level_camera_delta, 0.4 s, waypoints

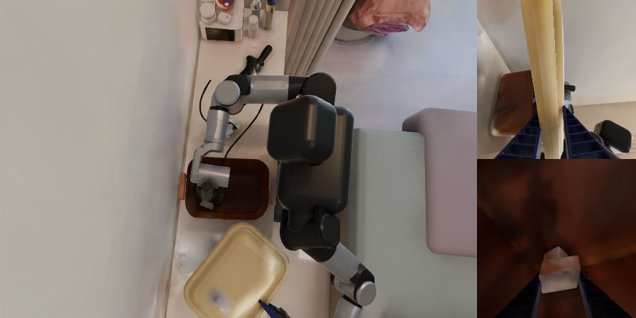R -121 1181 32, -9 97 -20, 92 0 -40, 50. L 70 991 -292, -77 -7 63, 5 -100 -4, 27. Camera 1227, 0 98 17, 100 0 0

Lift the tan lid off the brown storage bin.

R501500500500500500514 L500500499500499500473
